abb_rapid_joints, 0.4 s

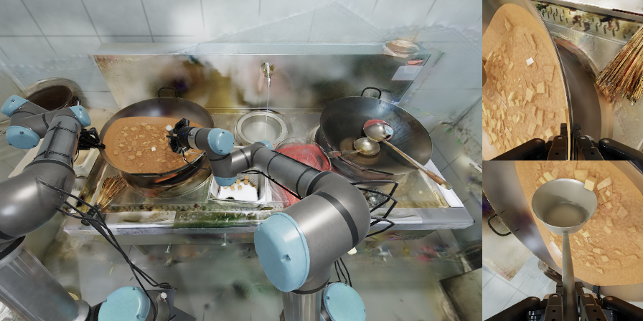R joints 118 -70 99 -181 -68 -48, 558 250 358, 55 72 -43, -79 28 -55, 16. L joints 115 -65 77 -102 -119 1, 602 591 245, 21 -44 -88, -35 80 -48, 8. Camera -75 -14 965, 63 -1 -77, -2 -100 0
T_ROB_R: MoveAbsJ [117.9,-69.8,98.8,-181.4,-68.2,-48.3], vmax, fine, tool0;
T_ROB_R: g_MoveTo 16.4;
T_ROB_L: MoveAbsJ [114.9,-65.2,77.1,-102.4,-119.1,1.1], vmax, fine, tool0;
T_ROB_L: g_MoveTo 8.0;

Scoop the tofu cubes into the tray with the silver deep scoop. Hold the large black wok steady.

T_ROB_R: MoveAbsJ [120.7,-72.6,98.2,-173.6,-75.7,-48.5], vmax, fine, tool0;
T_ROB_R: g_MoveTo 0.0;
T_ROB_L: g_MoveTo 0.5;
